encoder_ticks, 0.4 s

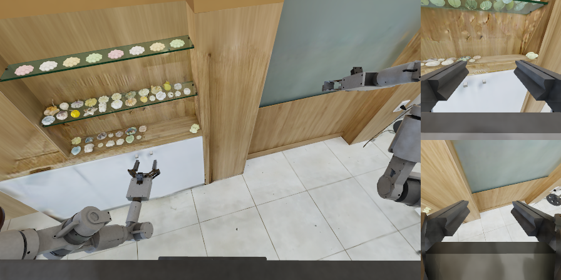R joints 131 -74 -61 -107 10 106 -6, 738 -465 506, 73 -2 -68, -2 -100 1, 74. L joints 55 104 -146 7 24 -68 22, 668 330 120, 100 1 -3, 1 -100 0, 74. Torso joints 44. Base. Camera 106 2 967, 64 1 -77, 0 -100 -1
3535,1211,1350,826,2163,3249,1983,74,2679,3232,390,2129,2322,1271,2302,74,44,0,0,2048

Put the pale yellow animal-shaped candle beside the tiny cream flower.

3535,1211,1350,826,2163,3249,1983,74,2679,3232,390,2129,2322,1271,2302,74,44,18,-1,2022
